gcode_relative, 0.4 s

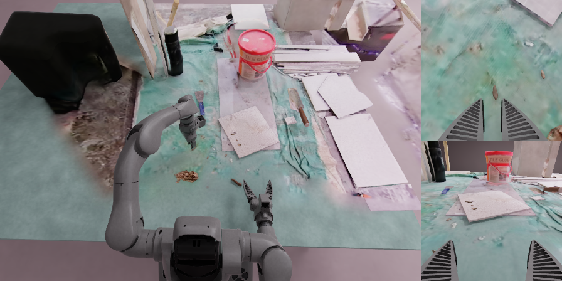R 342 -259 68, 93 1 -36, 2 -100 3, 119. L 563 96 49, 1 0 -100, -81 -59 -1, 29. Camera -88 -44 1187, 52 2 -86, 3 -100 -1

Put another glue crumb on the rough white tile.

T1 G91 G1 X0.0 Y0.0 Z0.0 A0.0 B0.0 C0.0 S118.4
T2 G91 G1 X0.0 Y-2.0 Z-2.4 A0.1 B0.0 C0.1 S25.2
